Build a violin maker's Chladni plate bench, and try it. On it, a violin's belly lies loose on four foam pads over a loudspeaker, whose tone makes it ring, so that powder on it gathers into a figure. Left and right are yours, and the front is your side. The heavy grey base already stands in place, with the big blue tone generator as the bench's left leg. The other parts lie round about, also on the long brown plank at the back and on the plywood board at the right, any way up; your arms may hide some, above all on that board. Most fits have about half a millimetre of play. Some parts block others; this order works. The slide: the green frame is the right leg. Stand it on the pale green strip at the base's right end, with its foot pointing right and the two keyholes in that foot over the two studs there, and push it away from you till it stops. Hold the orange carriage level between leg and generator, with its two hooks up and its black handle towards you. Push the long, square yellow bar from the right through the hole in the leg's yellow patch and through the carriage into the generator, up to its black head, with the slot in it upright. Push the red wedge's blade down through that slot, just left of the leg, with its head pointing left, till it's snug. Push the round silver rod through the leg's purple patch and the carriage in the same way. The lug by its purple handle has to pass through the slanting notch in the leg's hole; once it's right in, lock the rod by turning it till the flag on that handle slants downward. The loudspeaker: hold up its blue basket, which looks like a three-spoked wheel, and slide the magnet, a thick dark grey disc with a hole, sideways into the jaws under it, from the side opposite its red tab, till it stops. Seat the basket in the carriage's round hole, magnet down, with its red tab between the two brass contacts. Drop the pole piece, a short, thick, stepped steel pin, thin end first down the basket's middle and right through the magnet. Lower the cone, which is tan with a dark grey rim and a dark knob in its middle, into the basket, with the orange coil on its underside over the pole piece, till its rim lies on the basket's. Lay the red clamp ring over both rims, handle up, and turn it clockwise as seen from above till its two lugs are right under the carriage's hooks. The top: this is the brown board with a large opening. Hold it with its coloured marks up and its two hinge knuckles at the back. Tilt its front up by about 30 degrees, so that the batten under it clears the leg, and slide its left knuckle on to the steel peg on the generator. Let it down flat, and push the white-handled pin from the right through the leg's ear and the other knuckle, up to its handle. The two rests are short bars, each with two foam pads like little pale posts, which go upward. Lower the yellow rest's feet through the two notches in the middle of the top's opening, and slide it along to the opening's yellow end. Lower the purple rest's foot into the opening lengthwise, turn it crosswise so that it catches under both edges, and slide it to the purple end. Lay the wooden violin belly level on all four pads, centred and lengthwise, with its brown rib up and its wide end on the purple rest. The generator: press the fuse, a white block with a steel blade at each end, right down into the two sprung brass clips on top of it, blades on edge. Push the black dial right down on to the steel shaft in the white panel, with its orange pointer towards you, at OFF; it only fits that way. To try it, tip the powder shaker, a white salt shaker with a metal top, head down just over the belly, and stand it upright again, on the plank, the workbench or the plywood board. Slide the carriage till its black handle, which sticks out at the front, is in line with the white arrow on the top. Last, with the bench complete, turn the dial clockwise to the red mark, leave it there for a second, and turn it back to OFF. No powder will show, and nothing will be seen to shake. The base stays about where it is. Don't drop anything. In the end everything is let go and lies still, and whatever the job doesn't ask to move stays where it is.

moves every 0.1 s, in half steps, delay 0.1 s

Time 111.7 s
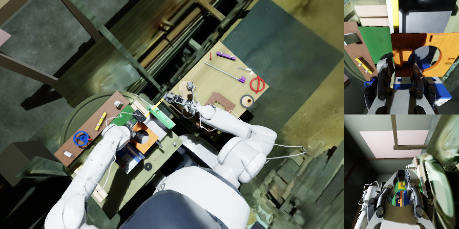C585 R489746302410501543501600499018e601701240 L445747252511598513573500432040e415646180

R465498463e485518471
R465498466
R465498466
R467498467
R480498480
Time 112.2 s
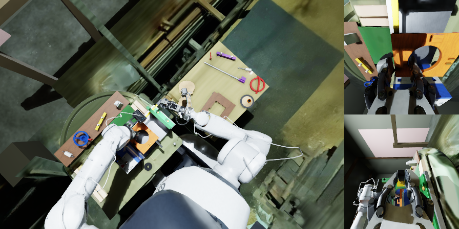C585 R481747293410501543501600499018e598704234 L445747252512598513573500432040e415646180

R483498482
R482498481
R482498484
R485498486
R487498488
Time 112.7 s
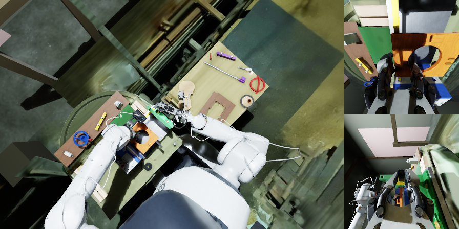C585 R477746288410501543501600499018e596706232 L445747252512598513573500432040e415646180

R487498488
R487498488
R487498488
R487498488
R490498490
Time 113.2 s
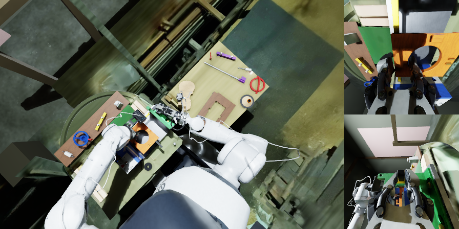C585 R475746286410501543501600499018e595707231 L445747252511598513573500432040e415646180

R492498494e494504488
R493498492e494504491
R493498492
R493498492
R493498492
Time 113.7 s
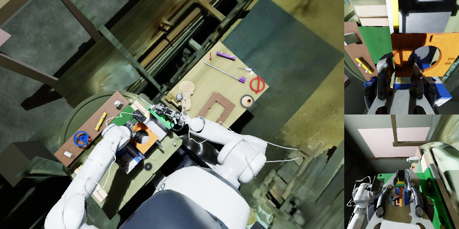C585 R475746286410501544501600499018e594707229 L445747252511598513573500432040e415646180

R493498492
R493498492
R493498492
R493498492
R493498492
R493498492
R493498492
R493498492
R496498495
R501500498500500500490
R500500497500500500516
R498500499500500500516
R498500499500498500513
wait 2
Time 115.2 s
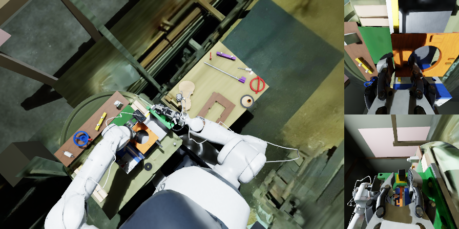C585 R474746286410500544500600499033e595707229 L445747252511598513573500432040e415646180

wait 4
R527502488
R555500474
R543504480
R546506502490508497500
R561504519482512497500
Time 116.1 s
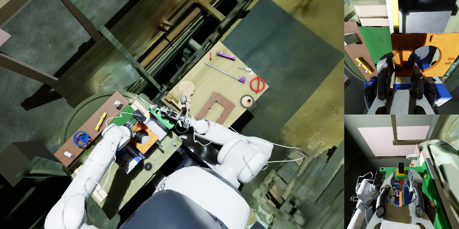C585 R483746283411502545500600496033e601703227 L445747252511598513573500432040e415646180

R558506514485510496500
R554508518482510497500e526476479
R559508528478514496500e526474479
R555506530482514497500
R553506526481512495500
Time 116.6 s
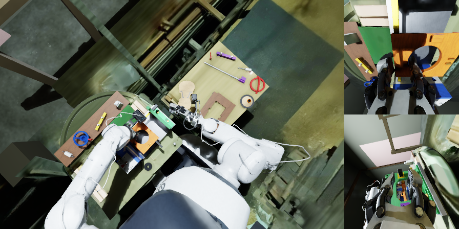C585 R497748289416513553502598479033e608696224 L445747252511598513573500432040e415646180

R560508530476514495500
R553504526481512495500
R555506527482512497500
R563508530478514496500
R555506527481512495500
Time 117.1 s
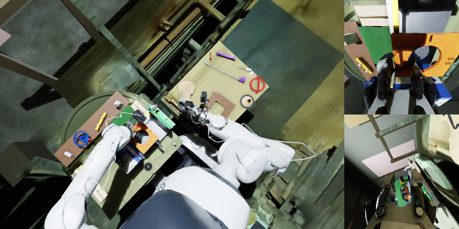C585 R512751297424527559501591459033e614689224 L445747252511598513573500432040e415646180

R552504527481512495500
R560506530478514496500
R554504528482512497500e511480488
R553506526481512495500e511482488
R561506532477516497500
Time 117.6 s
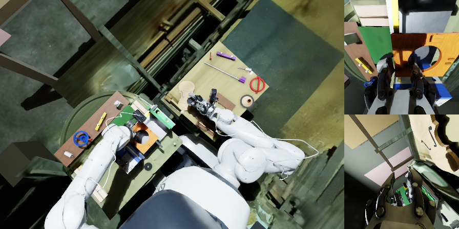C585 R524753303431540560499583444033e617683223 L445747252511598513573500432040e415646180

R555504530482514497500
R555504530482512494500
R561506532476514495500
R554502531482514497500
R555506530482514497500
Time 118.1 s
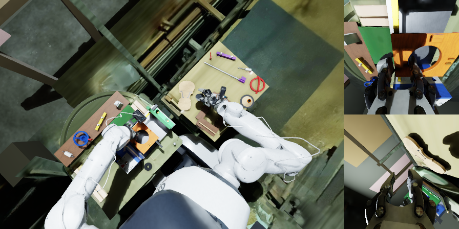C585 R538754311439553559493570429033e620679223 L445747252511598513573500432040e415646180

R564510531476514495500
R559506532482512494500
R557504531482512494500
R564510531476516495500
R559506532482514494500
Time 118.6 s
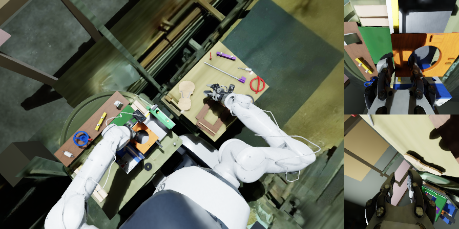C585 R553757318449568553484553417033e621676226 L445747252511598513573500432040e415646180

R557506531482512494500
R562508534478514496500
R557504534482514497500
R556504532482514494500
R562506534476514495500
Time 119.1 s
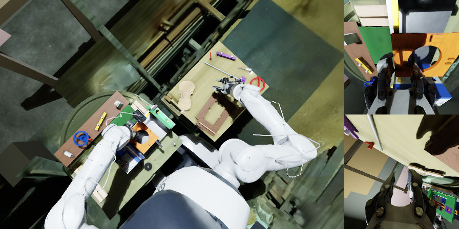C585 R567759325458579544476537410033e621675232 L445747252511598513573500432040e415646180

R553502536482512497500
R556504535484514495500
R563508533476516495500e499478554
R556504532481512495500e499472554
R559506532482512494500
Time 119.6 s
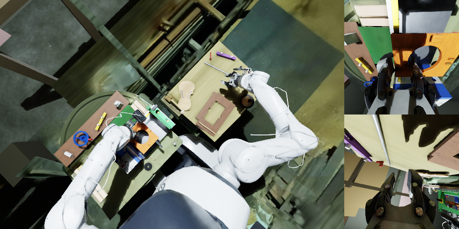C585 R581760334464587533466521408033e621672243 L445747252511598513573500432040e415646180

R562510527479514494500
R555508527481512495500
R531504516490506497500e493472542
R526504512491506496500e494468541
R532508507486504495500
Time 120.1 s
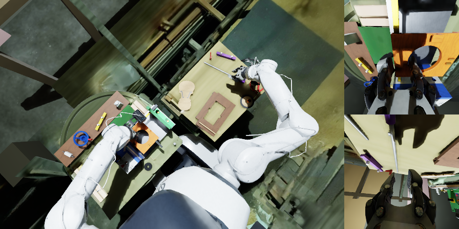C585 R590761339468591525458510410033e619668254 L445747252511598513573500432040e415646180

R534508508489504494500
R526506509492506497500
R517504508494504498500e490480530
R515504507494502498500e490476530
R519506502494502495500
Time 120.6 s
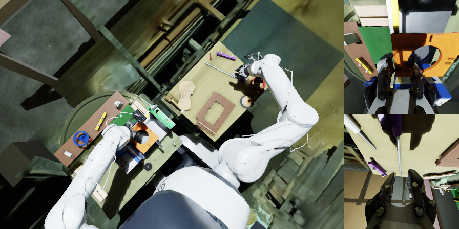C585 R596762342471594518455503411033e616663262 L445747252511598513573500432040e415646180

R520506500494504498500
R516504502494502498500
R512502504e489484524
R505500504e493484515
R509504494
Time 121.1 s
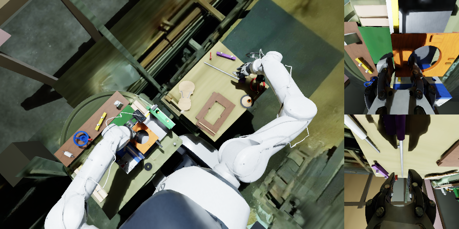C585 R598762343471594516453501412033e614661266 L445747252511598513573500432040e415646180

R506504495
R505502496
R504502495
R502502497
R502502497
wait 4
R497528500
R490552503
R493538502
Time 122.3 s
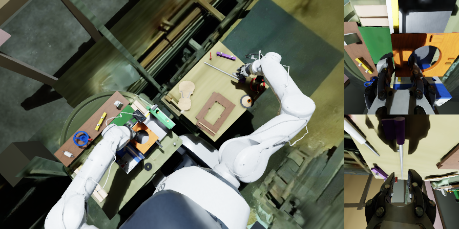C585 R598768342472595515453500412033e612661269 L445747252511598513573500432040e415646180

R495528506e475504529
R490530510e481524515
R493528510
R484522511
R487518510
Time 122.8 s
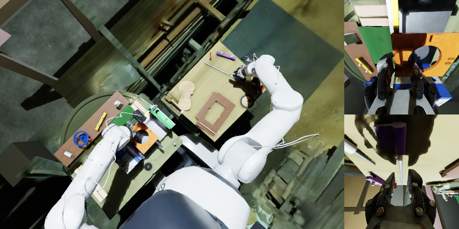C585 R597775343473595515454501411033e607665273 L445747252511598513573500432040e415646180

R490514507
R492512507
R495510504
R495510504
R495512504
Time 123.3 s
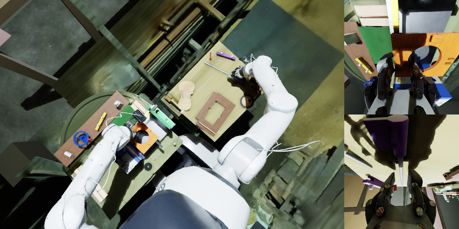C585 R596779344473595515453501412033e606671272 L445747252511598513573500432040e415646180

R495512504
R496506502500500500467
R498500503500500500467
R499500502500500500480
R499500502500502500491
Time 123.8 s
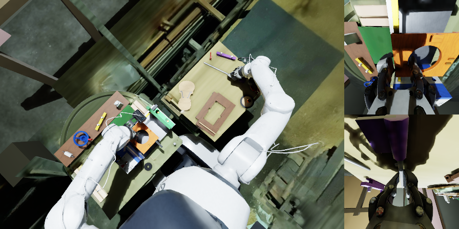C585 R595781344473595515454501411010e604674272 L445747252511598513573500432040e415646180

R500500500500502500491
R499498502500500500491
hold
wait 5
R500468500
R500436500
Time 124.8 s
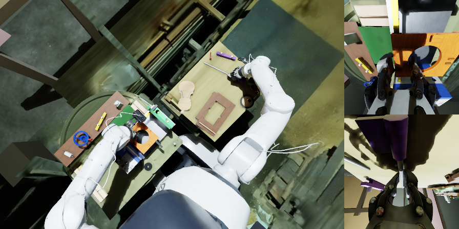C585 R594778345472595516452500412009e606671272 L445747252511598513573500432040e415646180

R482438484508486499491
R463462459516474499491
R442478438520464503491e560478428
R429468441530462507491e563488414
R457472467520480507491
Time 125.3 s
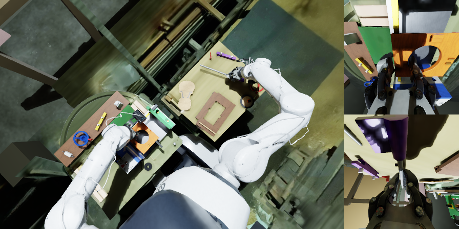C585 R585768339467591524470514406009e614659267 L445747252511598513573500432040e415646180

R461482468514484505491
R450482467521476506491
R461486473514482505491
R463486472514482505491
R450480467522476504491
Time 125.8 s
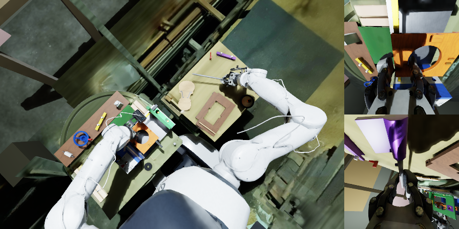C585 R576764332459586531486527405009e620657256 L445747252511598513573500432040e415646180

R463488469514484505491
R462486471514482505491
R453482466521474506491
R460486470512482504491
R463488469512484504491
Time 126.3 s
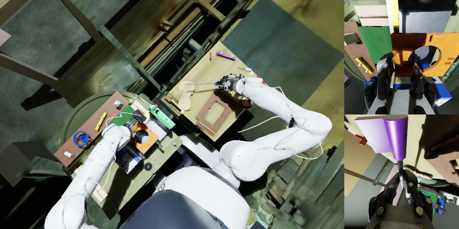C585 R565760324450580534502541409009e623656251 L445747252511598513573500432040e415646180

R451482465521476506491
R463488469514482505491e502486497
R464490468512482504491e502486501
R452484461520476503491
R460486470512482504491
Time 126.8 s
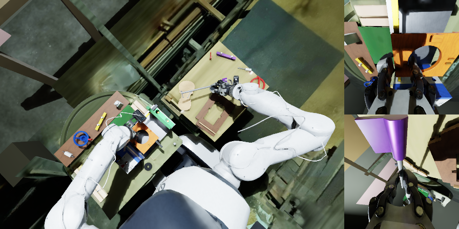C585 R556757319442572537516555418009e623654250 L445747252511598513573500432040e415646180

R463488467512482504491
R452484464522474504491
R463488467512482504491
R464490468512484504491
R451482462521474506491
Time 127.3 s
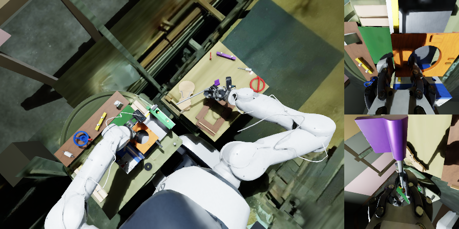C585 R545753311433564536528568432009e623653249 L445747252511598513573500432040e415646180

R461488468512482504491
R466490472510484503491
R463488472515482504491
R460488470514482505491e493492520
R477494480506490502491e495492516
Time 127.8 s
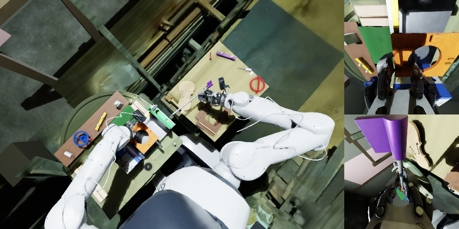C585 R536749304425558533536577447009e623653251 L445747252511598513573500432040e415646180

R482496481504490501491
R482492484509490502491
R479492484508490503491
R484496485504492501491
R487496488504494501491
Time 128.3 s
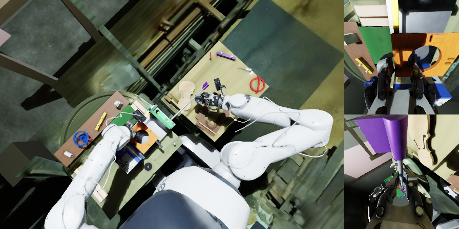C585 R531748301422555530540580456009e622653253 L445747252511598513573500432040e415646180

R486494489503494502491
R488496489503494502491
R486494489506494502491
R487494490504494501491
R492496494
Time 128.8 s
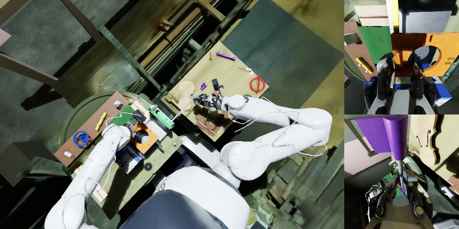C585 R529747298420553528541582461009e622653254 L445747252511598513573500432040e415646180

R497498498
R497496498
R497498498
R497498498
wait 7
R500498500494502495491
R502500501488502489491
R502496504488502486491
R502496504488502486491
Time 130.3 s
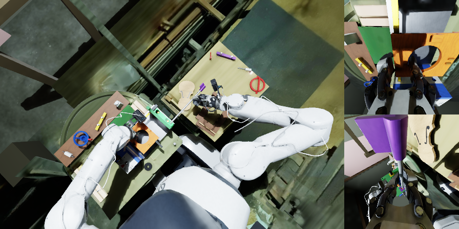C585 R528748298423559525546578456009e622652254 L445747252511598513573500432040e415646180

R502494504488502486491
R502494504489502484491
R501496506496502492491
R501496506
R503500502
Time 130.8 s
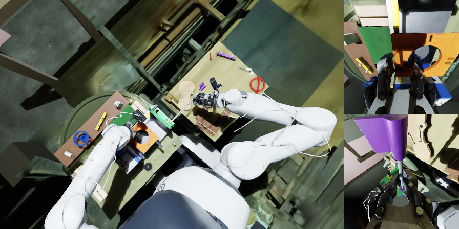C585 R528747298430568520553569450009e622650254 L445747252511598513573500432040e415646180

R503500502
R503500502
R503500502
R503500502
R503500502
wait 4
R494500495
R486500489
R487500490
R488500489
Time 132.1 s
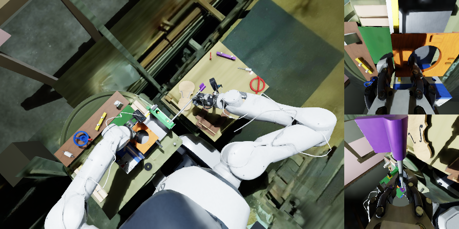C585 R527747297430569521553569450009e622650254 L445747252511598513573500432040e415646180

R490500490
R487500488
R487498490
R487498488
R485498486
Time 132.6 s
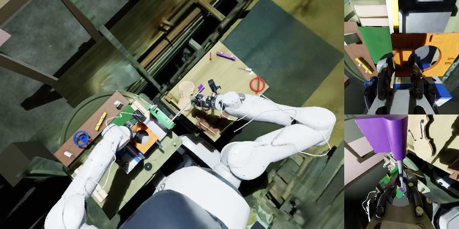C585 R526747295431569522553568450009e622650255 L445747252511598513573500432040e415646180

R487498485
R487498485
R487498485
R487496485
R487496485
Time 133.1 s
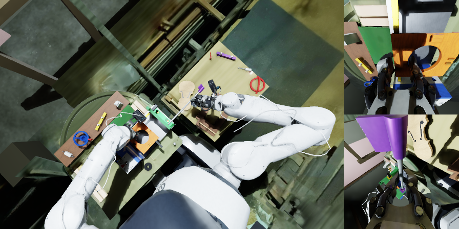C585 R526747296431569523552569449009e622650255 L445747252511598513573500432040e415646180

R487496485
R487496485
R487496485
R487496485
R487496485
R487496485
R487496485
R487496485
R487496485
R493496492
R498496499
R503496502
R503498502
R505500506
R510502510
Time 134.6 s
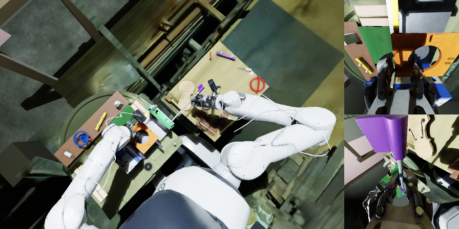C585 R526746296430568520552569450009e622650255 L445747252511598513573500432040e415646180

R512502511
R512502511
R510502510
R507502508
R505500504
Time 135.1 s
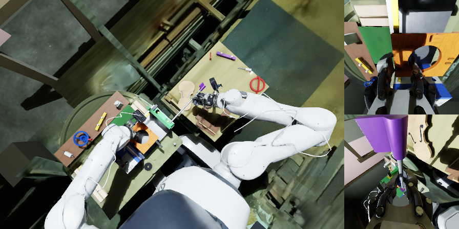C585 R528747298430568520552569450009e622650254 L445747252511598513573500432040e415646180

R502500501
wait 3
R498502496
R497502490
R494502485
R496502489
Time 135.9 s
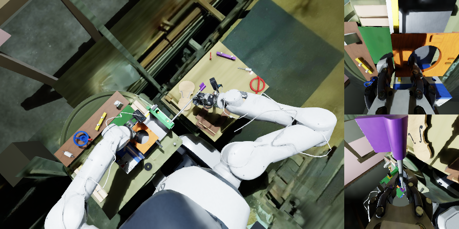C585 R528747297430568521552569450009e622650254 L445747252511598513573500432040e415646180

R499502494
hold
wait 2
R496500492
R491502488
R490500487
